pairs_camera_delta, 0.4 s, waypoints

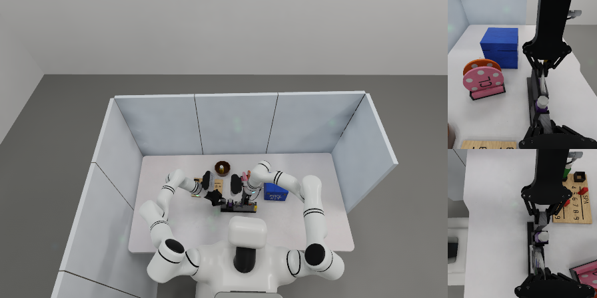R 98 270 1355, -18 56 81, 3 -82 57, 6. L -6 276 1383, 67 44 60, -3 82 -57, 16. Camera 1381, -2 -57 -82

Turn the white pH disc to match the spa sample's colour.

R: position x=+0 y=-1 z=+0 rotation rx=+0.0 ry=+0.0 rz=-0.1 grip=+13 | L: position x=+0 y=+0 z=+0 grip=-16
